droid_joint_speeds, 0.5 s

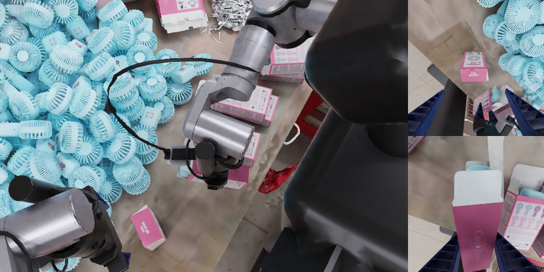R joints -73 -19 80 -99 -64 83 -17, 225 38 101, 1 4 -100, 42 -91 -3, 47. L joints -50 80 -38 -106 95 88 -7, 326 281 252, -7 -11 -99, 85 -52 0, 103. Camera 129 268 1113, 16 -27 -95, -86 -51 0

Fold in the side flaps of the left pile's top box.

[0.12, -0.33, 0.17, -0.71, 0.71, -0.28, 0.13, 0.98, 0.00, 0.00, 0.00, 0.00, 0.00, 0.00, 0.00, 0.00]
